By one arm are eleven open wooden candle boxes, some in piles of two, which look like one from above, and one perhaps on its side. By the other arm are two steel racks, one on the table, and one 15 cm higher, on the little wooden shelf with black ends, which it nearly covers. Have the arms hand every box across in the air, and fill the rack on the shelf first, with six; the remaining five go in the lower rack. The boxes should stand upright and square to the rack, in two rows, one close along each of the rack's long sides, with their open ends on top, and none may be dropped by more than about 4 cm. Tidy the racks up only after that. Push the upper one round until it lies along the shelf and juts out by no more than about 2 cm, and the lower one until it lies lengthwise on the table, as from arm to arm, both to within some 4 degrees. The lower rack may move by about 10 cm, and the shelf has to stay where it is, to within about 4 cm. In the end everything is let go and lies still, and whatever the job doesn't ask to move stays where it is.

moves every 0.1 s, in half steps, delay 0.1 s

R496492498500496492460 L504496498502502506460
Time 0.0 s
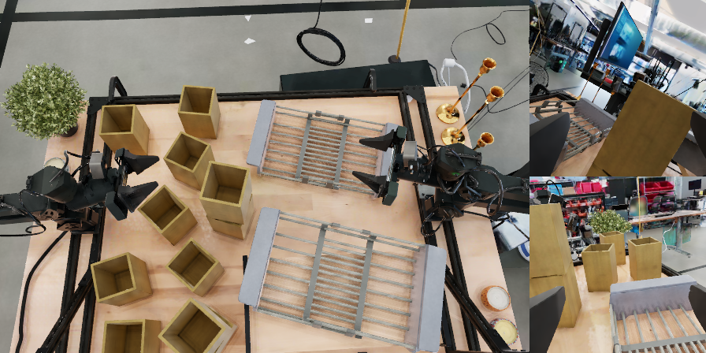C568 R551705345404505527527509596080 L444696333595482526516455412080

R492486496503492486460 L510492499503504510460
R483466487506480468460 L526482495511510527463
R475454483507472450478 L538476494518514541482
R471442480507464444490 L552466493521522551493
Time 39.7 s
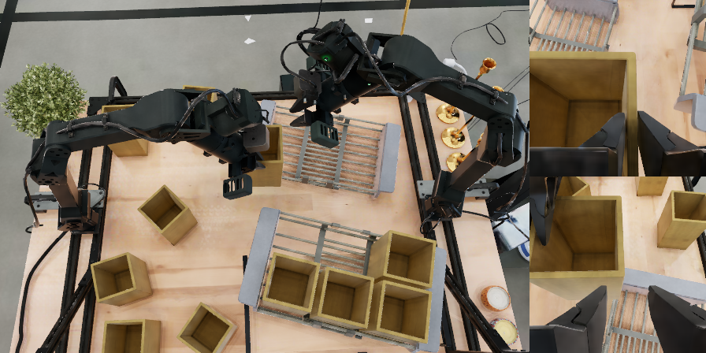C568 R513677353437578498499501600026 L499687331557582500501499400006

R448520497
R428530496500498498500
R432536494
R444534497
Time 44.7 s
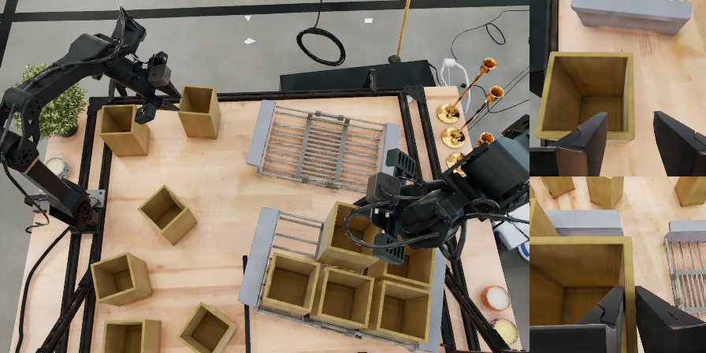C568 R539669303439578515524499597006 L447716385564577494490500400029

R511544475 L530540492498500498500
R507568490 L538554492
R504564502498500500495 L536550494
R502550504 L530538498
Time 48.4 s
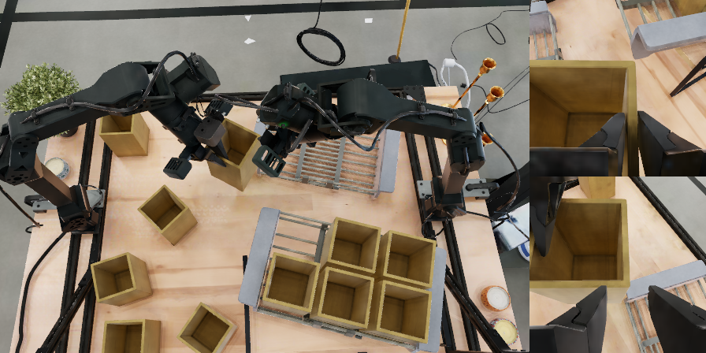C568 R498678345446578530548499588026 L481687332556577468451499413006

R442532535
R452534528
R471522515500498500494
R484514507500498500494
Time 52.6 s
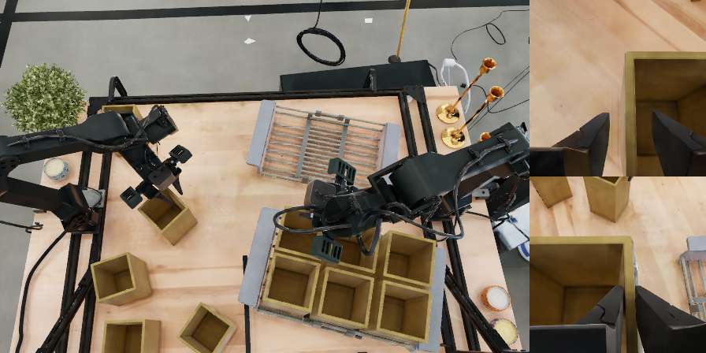C568 R518684306439578515524500597006 L447728327541582460431499428024

R502502498500500500521 L502504498500500500479
R510492499500500498516 L500502500500500500491
R518482495 L498502500500500500495
R526464495 L500486500500500500495
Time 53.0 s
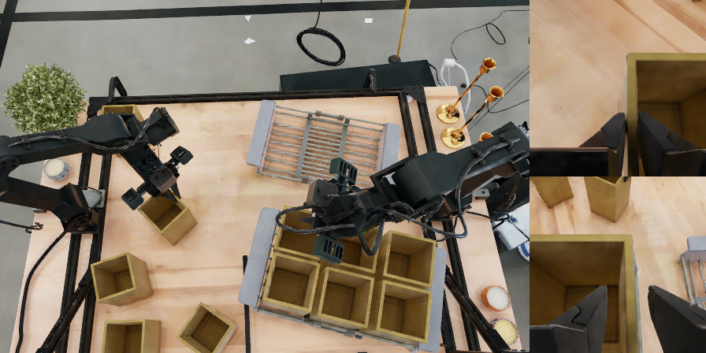C568 R519683305439578515524501597026 L448729327542582460431500428006

R532448494 L500468500500500500495
R511460513502496496500 L521436515500488500495
R486478529502490494500 L540416530500476500495
R453504554502484492500 L567414550500460500495
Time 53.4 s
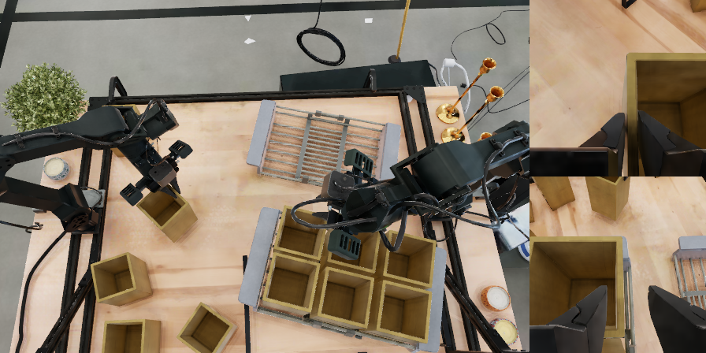C568 R522674307439578514523500597026 L450721329543582462434500424006

R435522565500480492500 L583422560500448500495
R424536574500480492500 L595430567500442498495
R420540574500478492500 L597434569500440498495
R426540568500480494500 L593440565500442498495
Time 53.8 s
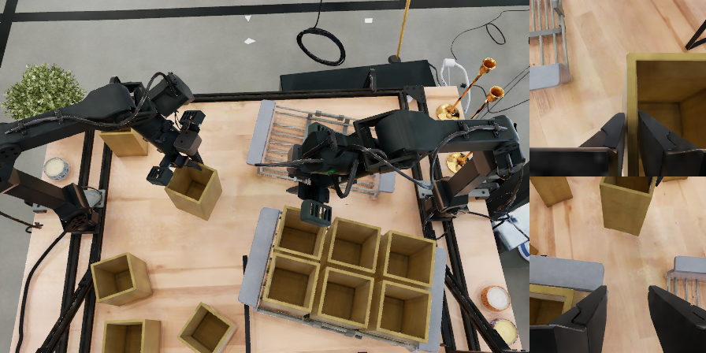C568 R510679320442582506510500599026 L467706341553582480465499406006

R433540563500482496500 L589444561500444498495
R454530544500486498500 L566458544500458498495
R471520526500490498500 L543472528500472498495
R487508509 L517486511500488498495
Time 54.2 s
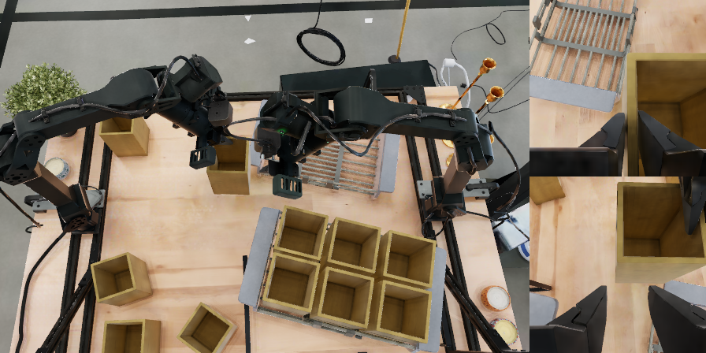C568 R498686331444583500499500600026 L482698351557582499498500400006

R494504504 L506494504
hold
hold
R500504498
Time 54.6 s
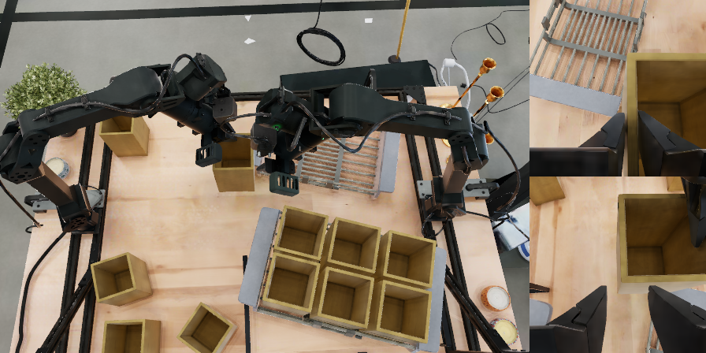C568 R497686332444583499498501600026 L484697352557582501502500400006

R500504500
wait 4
R482508499502500502500
R464516498
R440536499504500502500
R426550500506500502500
R444542499506500502494
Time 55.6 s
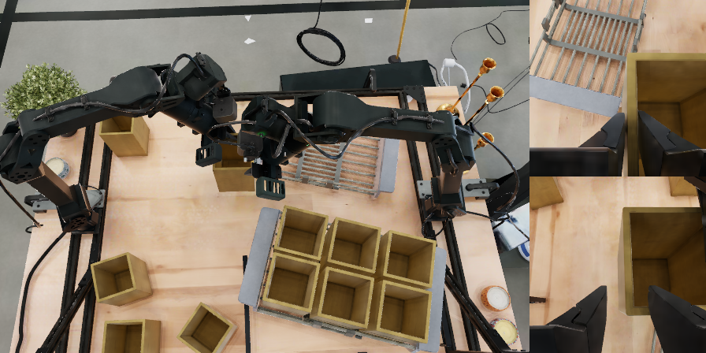C568 R489691332443582500498499600026 L484697352557582501502500400006

R470526500502500502494
R490512501500500500476
R496506500500500500480
R498502500500500500491
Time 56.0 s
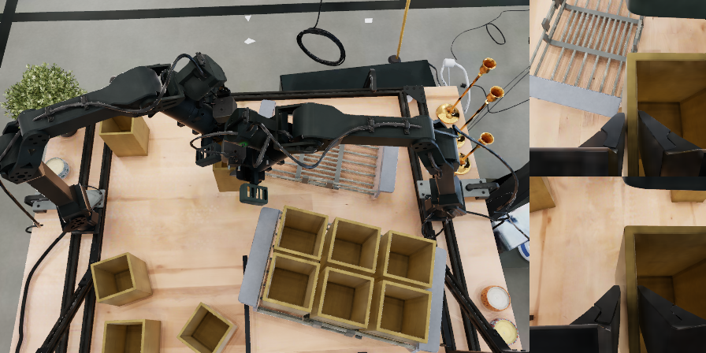C568 R483697332443582501498497600008 L484697352557582501502500400006

R500500498500500500494
R500500500500500500494
R500500500500500500494
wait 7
L500500500500502500525
L498500500500502500525
L486486499500500500519
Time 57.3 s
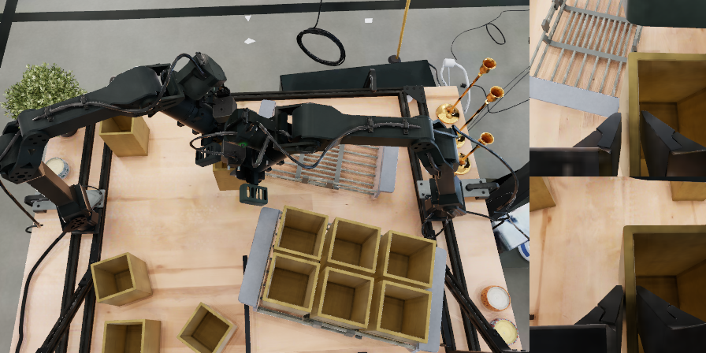C568 R483697332443582501498497600006 L484696352558582500501500400019

L476474499
L444458499
L418450500
R510500505 L417468472500506502500
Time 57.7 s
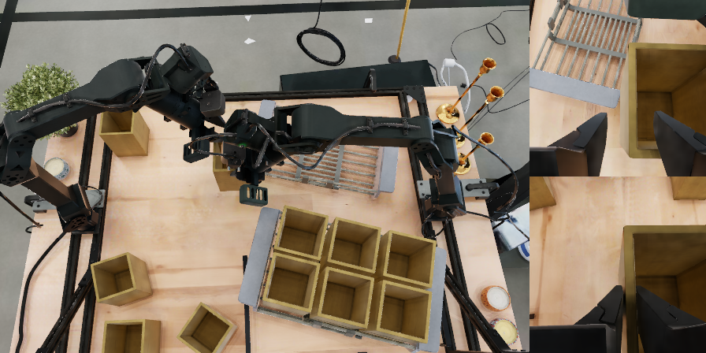C568 R483697332443582501498497600006 L476690352558582501502500400029

R521502511498502500495 L429492446500510502500
R553506527496504498495 L451520407498516502500
R578510538496506496495 L466530382498520500500
R604514545496508496495 L481538367498524500500
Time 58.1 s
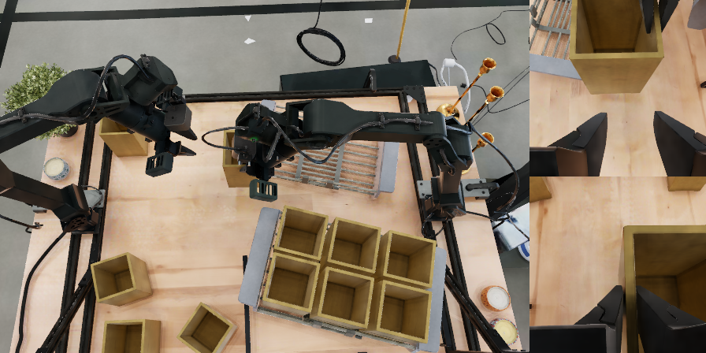C568 R490698335444583501500499600006 L463688338557582496494499400029

R618516548496510498495 L487540369498524500500
R626520551498510500495 L491542369498522498500
R624518549498508500495 L491542367498522498500
R624518547498510500495 L491542369498522498500
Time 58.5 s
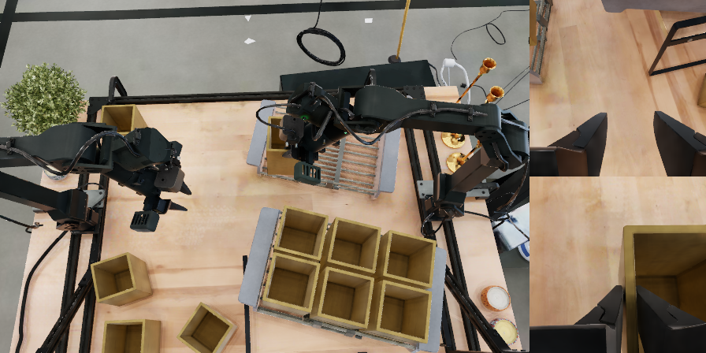C568 R514700345445584503507501600006 L461696311556581485477498403029

R626518545500510500495 L491542369498524498500
R628520547500512500495 L493542369498524496500
R626520547500512500495 L493540369498522496500
R620520542500512500495 L491542369498520496500
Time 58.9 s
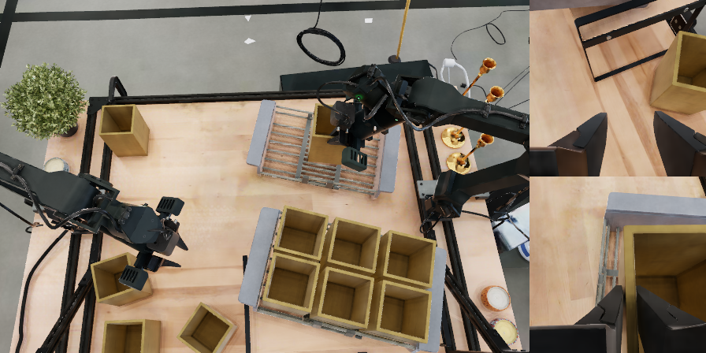C568 R539703354445583507514501599006 L459704284555580475461497408029

R616520538500512500495 L491542367498522496500
R583514528500508500495 L491542373498520496500
R553510517500506500495 L490538379498520496500
R522502507 L493528413500514496500
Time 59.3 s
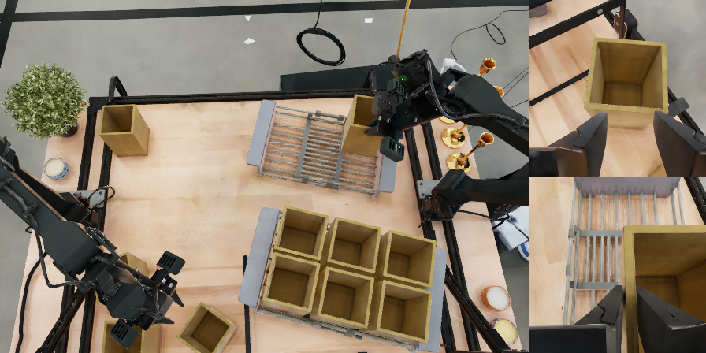C568 R559706361445583511521501598006 L456713258553578466448497414029

R508502502 L497518446500508498500
L499508478
L500504492
hold
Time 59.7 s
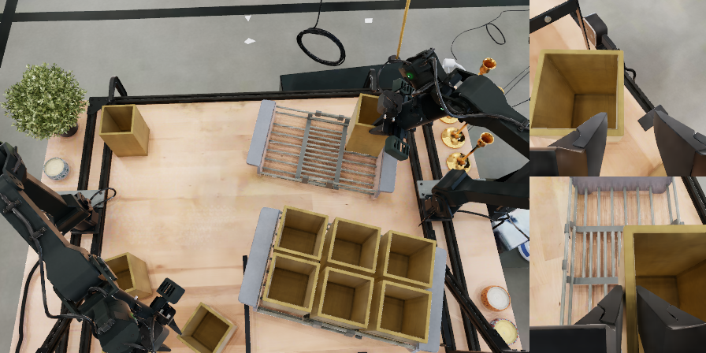C568 R561706362445583511522501597006 L455716248552577463444498417029

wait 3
R500516502 L508508496
R500534504 L516518495
R501558510 L529538487
R503570516502500498495 L537552480
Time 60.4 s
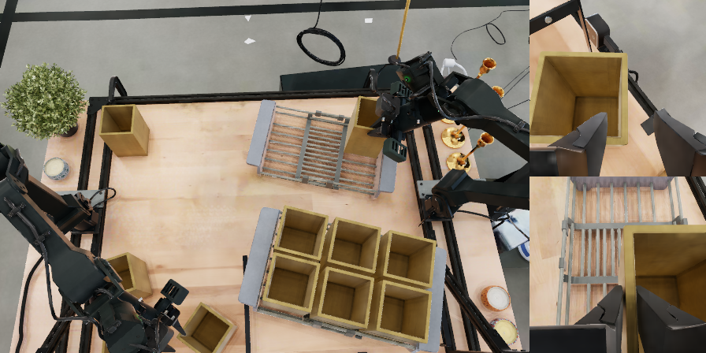C568 R561711362445583511522502598006 L458718248552577463445498417029

R503560514 L533548482
R503544510 L525538485
R502528506 L517522491500500498490
R500518504 L508514494500502498490
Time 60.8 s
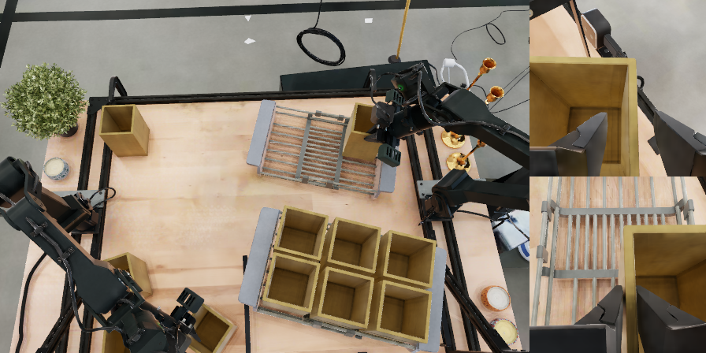C568 R562722365446583512522501598006 L464727244552577463445498417028

R500508502500500500521 L504506498500500500474
R502500502500500500521 L502504498500500502479
R512486499500500500516 L500502498500500500491
R520474495 L500502500500500500495
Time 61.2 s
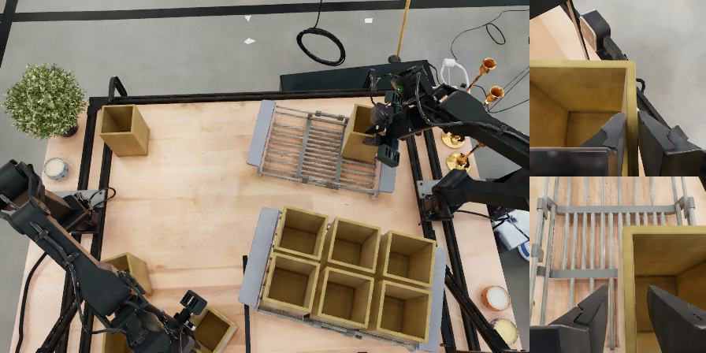C568 R562722365445583512522500598025 L465728244553577463444499417006

R522448491 L498484500500500500495
R523430489 L500466502500500500495
R479428481498494500500 L502444532500490500495
R435436473496490502500 L507426562500480498495
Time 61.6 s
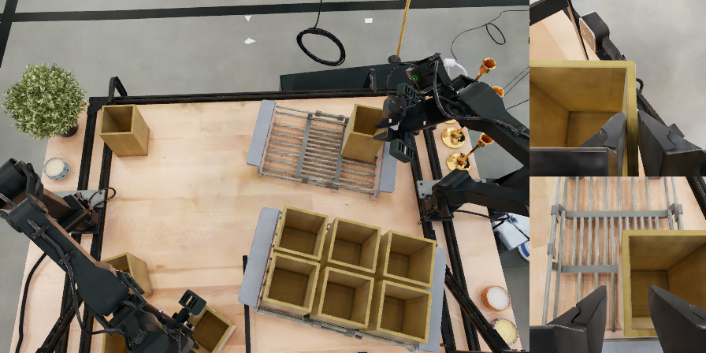C568 R565712363445583511521501598026 L464724244552577464445498417006

R398448467496488504500 L511434601500468498495
R384458468498488504500 L514448621500460496495
R374466465500488502500 L519462631500460496495
R374470467500490502500 L525468631500464496495
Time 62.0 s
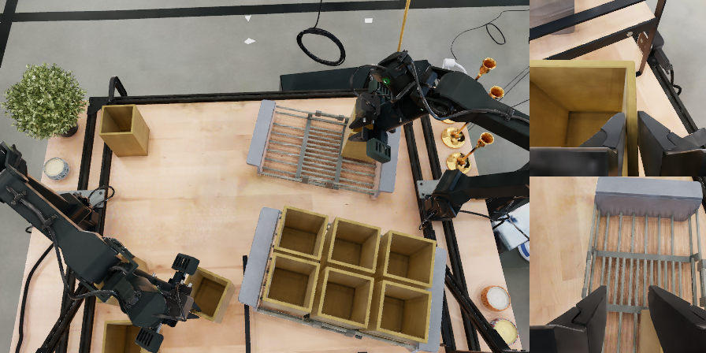C568 R545702357443582505512502599026 L467712265560576477465499406006

R374472467500492504500 L529472634500470496495
R374472465500492506500 L531474634500474498495
R372472463502490506500 L527474632500476500495
R372474465502492504500 L523474631500478502495
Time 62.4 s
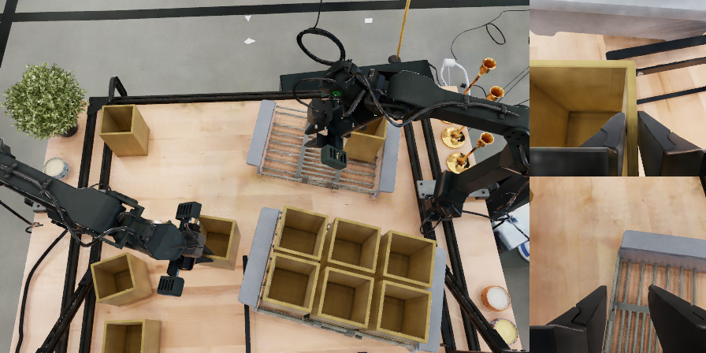C568 R519696350440580501505502600026 L473707292565575490486500401006

R380476468502492504500 L519476625500482502495
R386478468502492506500 L518478621500484502495
R417484478502494504500 L513482587500488502495
R447492485 L509488557500492502495
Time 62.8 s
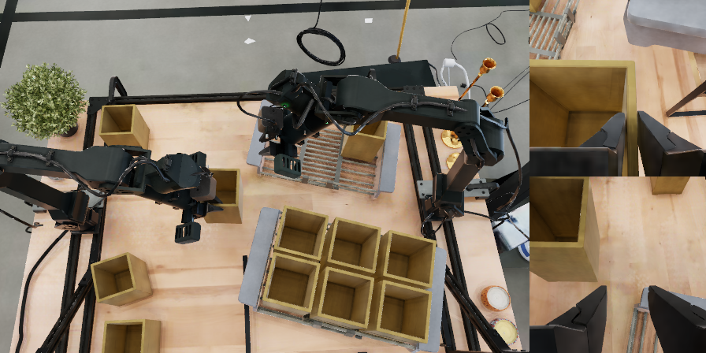C568 R496692343438578498498501600026 L478702316564577499499499400006

R478498495 L503494522
R492500500 L502496506
hold
hold
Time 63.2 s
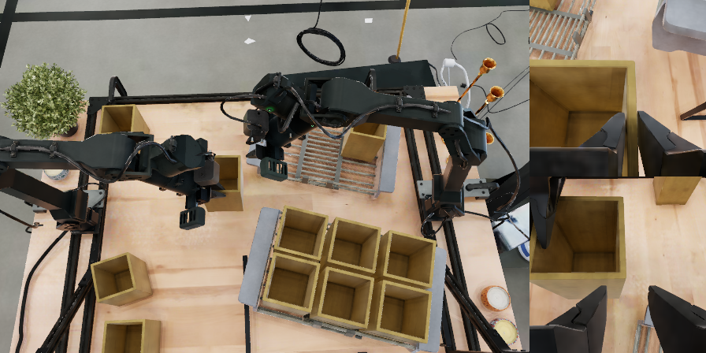C568 R491692342438578498498500600026 L478702321564577500501499400006

R500504500
hold
R488506499
R478508499500500502500
R450520497498500502500
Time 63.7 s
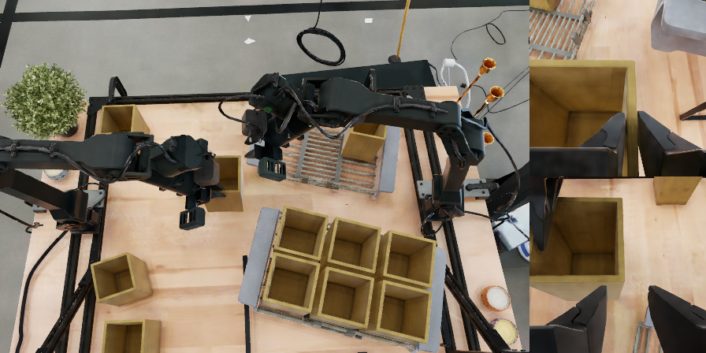C568 R490692342438578498498500600026 L478702321564577500501499400006

R428530496
R432536496
R446536497498500500500
R466524498498502502494
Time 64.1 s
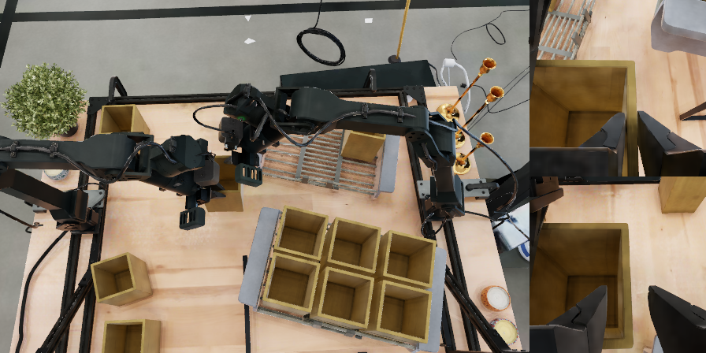C568 R478699341437578498498501600026 L478701321564577500501499400006

R480516499498502502494
R492508500500500500476
R496504500500500498480
R498500500500500500491
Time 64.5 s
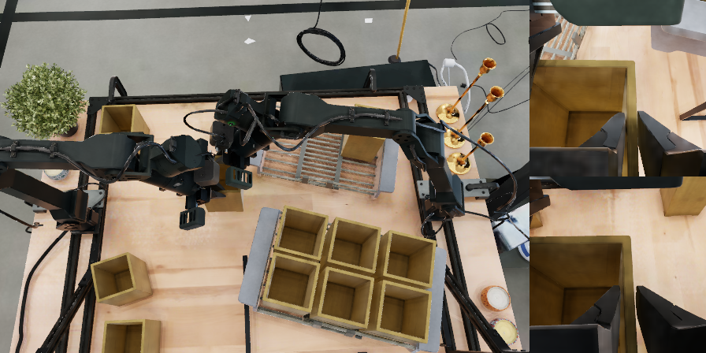C568 R474702341437578497499502600008 L478701321564577500501499400006

R500500500500500500495
R500500500500500500495
R500498500500500500495
hold
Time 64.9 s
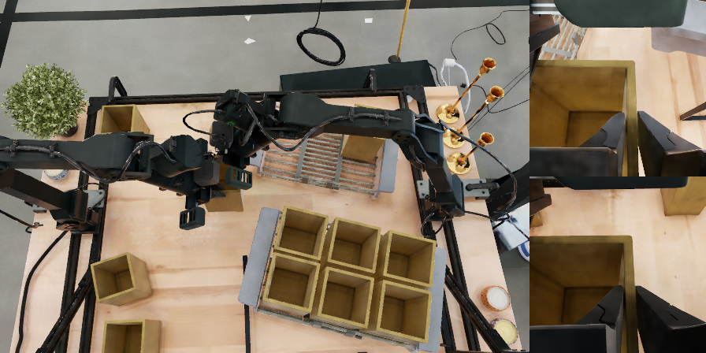C568 R474702341437578497498502600006 L478701321564577500501499400006

hold
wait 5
L500500502500500500525
L498500500500500500525
L486486499500500500519
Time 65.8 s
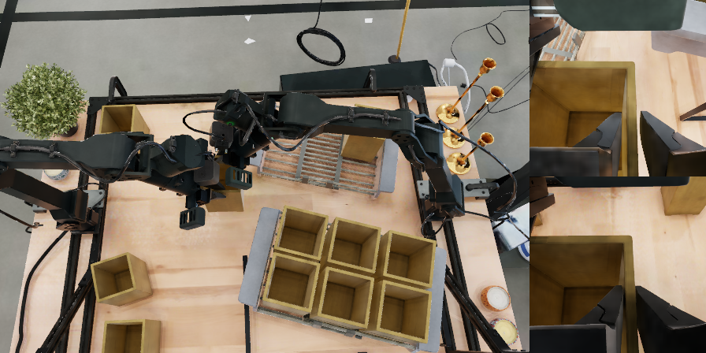C568 R474702341438578498498502600006 L479701321564577500501499400019

L474476501
L440460499
L412452499
R508502506 L403470515500486502500
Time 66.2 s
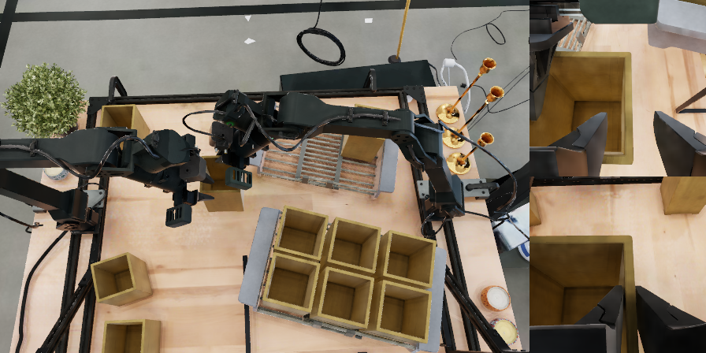C568 R474702341438578498499502600006 L470695321564577500501499400029

R517502513 L404494531500474502500
R540504530500504500495 L415518554498456502500
R562504547502506500495 L420530568498444502500
R583508564502508498495 L430538576498436502500
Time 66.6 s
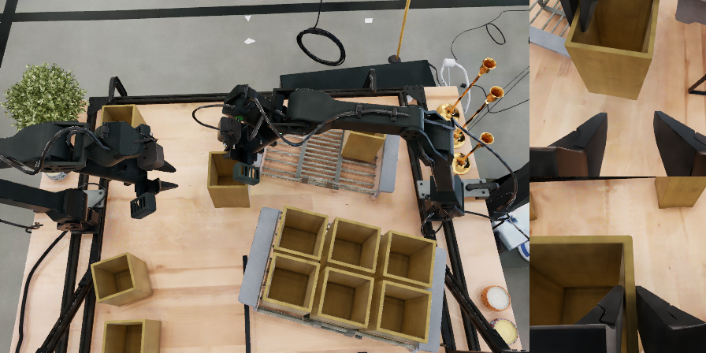C568 R480703346438578499501502600006 L452694329562577513522499403029

R596508573502510498495 L434538577500434502500
R604510576500510498495 L438538577500434500500
R602510575500510500495 L436538577500434500500
R602510575500510500495 L438540575498434500500
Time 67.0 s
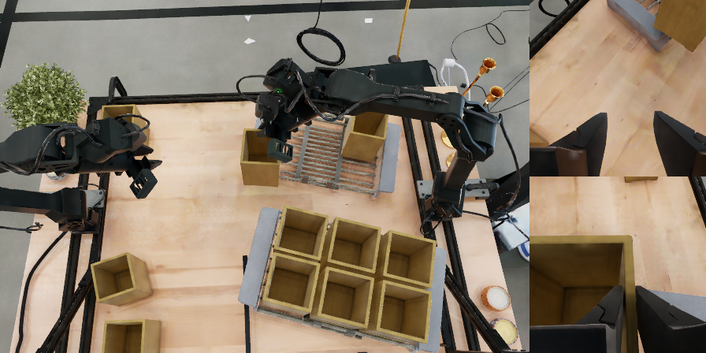C568 R499704360438579504508501600006 L439701344549578539563499423029

R602510575502510500495 L440540575500434500500
R604510574502510500495 L440540575500434500500
R604510574502512500495 L438540573500434500500
R597510567500512502495 L440538571500436500500
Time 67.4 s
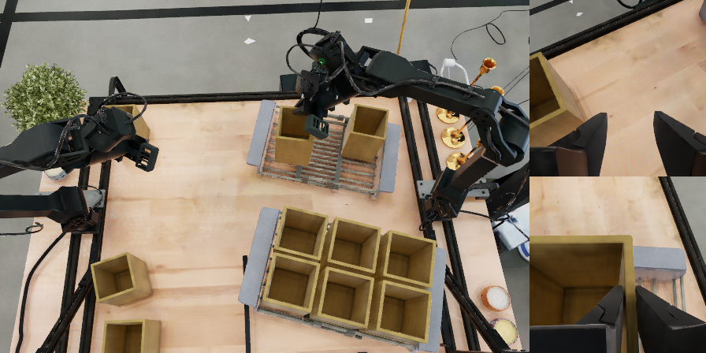C568 R520705375439578509515501599006 L427709359527578557591499459029

R593510565500510502495 L440538569502436502500
R566506545500506500495 L455530552502450502500
R543504526500504500495 L468520536502466500500
R518500509 L485510515500484500500
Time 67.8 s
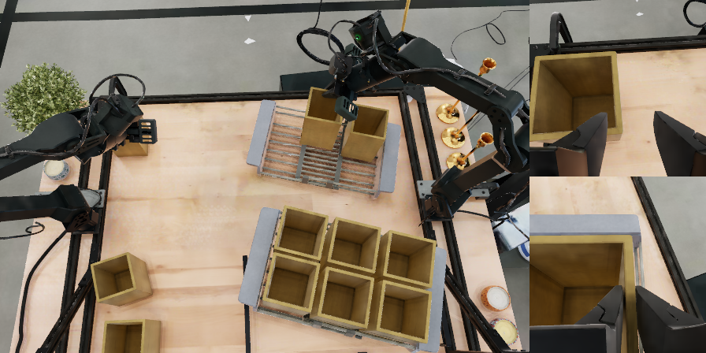C568 R536706387438578513522501598006 L417715371503577564600499497029

R506500504 L494506506
hold
hold
hold
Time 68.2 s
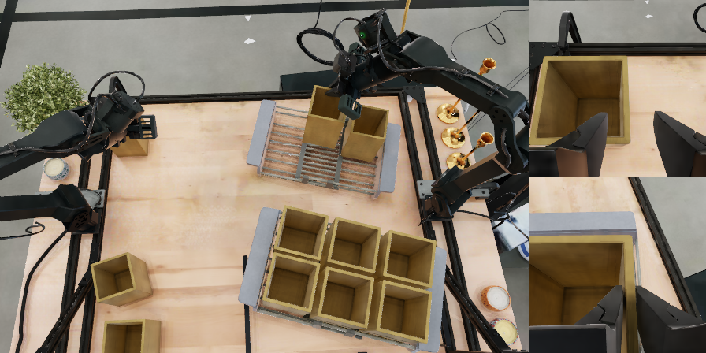C568 R538706387438578513523501597006 L416716373499577564600499502029

hold
R502518502 L499518510
R506534504 L501536524500498500500
R513556511502500498495 L500552538
R519570513 L500560546500498500500
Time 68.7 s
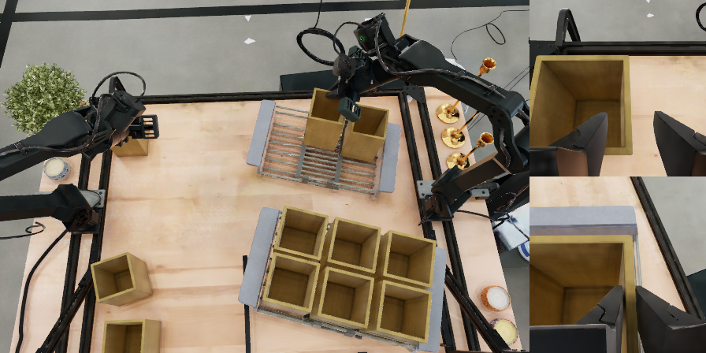C568 R538711388438578513522501597006 L416721376499577564600500502029

R517560513 L500544534500498500490
R511544513 L499526520500498500490
R504526506 L501510510500500498474
R502520502 L500504504500500500479
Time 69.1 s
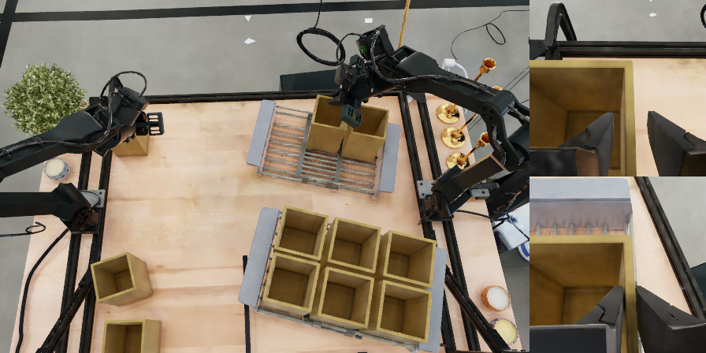C568 R541721390439578514522500598006 L416729382498577564600500503015

R502508502500500500521 L500502500500500500491
R502504500500500500521 L500500500500500500495
R510490497500500498516 L500486500500500500495
R518480495 L500470500500500500495
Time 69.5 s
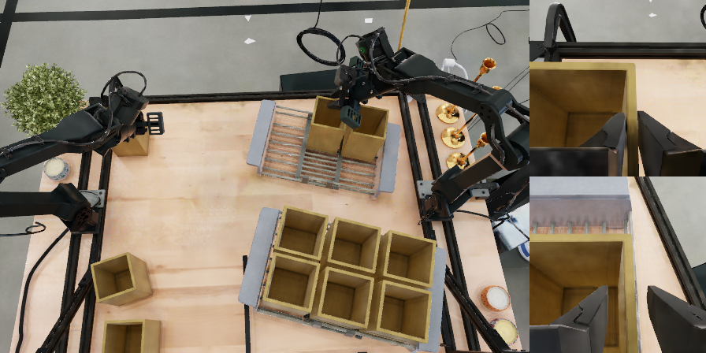C568 R542722390438578514522500598025 L416729382498577564600500503006

R529456489 L521448483500512500495
R535440486 L540434466500526498495
R500436464498496500500 L569442442500546498495
R465442446496492500500 L586456424500558500495
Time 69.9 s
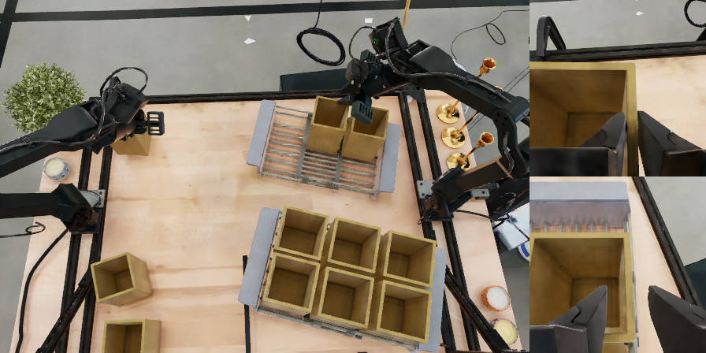C568 R546713388439578513521500598026 L422719377507578563600499490006

R432456430498488498500 L595470413502564500495
R416466425498488498500 L595476411502564498495
R404474421498488500500 L595480411500566498495
R404476423498490500500 L595478411500566498495
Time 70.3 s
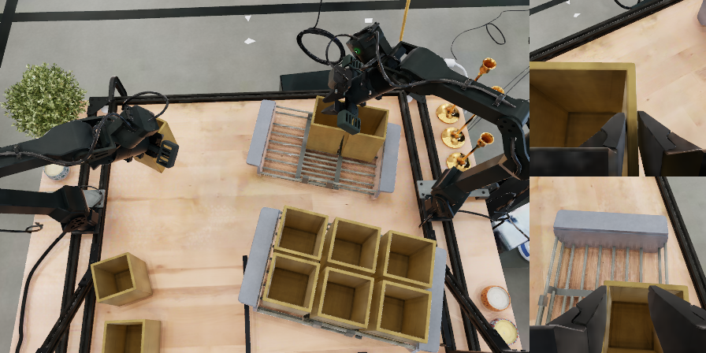C568 R532704374438578507513501599026 L440713360533577554586499449006

R404482423500490500500 L593480409500568500495
R402482425500490500500 L593480407502568500495
R402482423500490500500 L591480407502570498495
R402480423500490502500 L593480405502570498495
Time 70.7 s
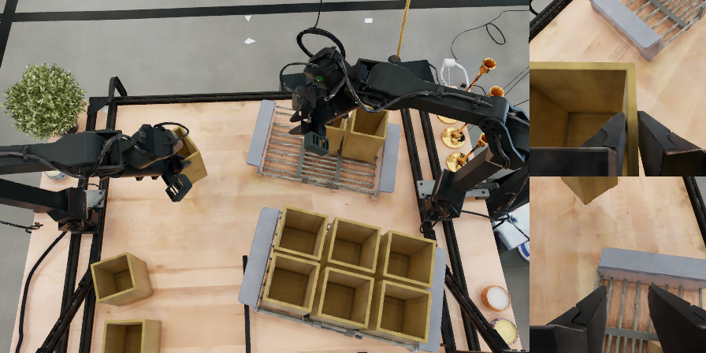C568 R512700359438578503506501600026 L458710341554578533553499415006

R410484429500490502500 L587480412502566498495
R415486431500492502500 L582480416502564498495
R440490453502494500500 L559484443502546498495
R462494470 L540490464500530498495
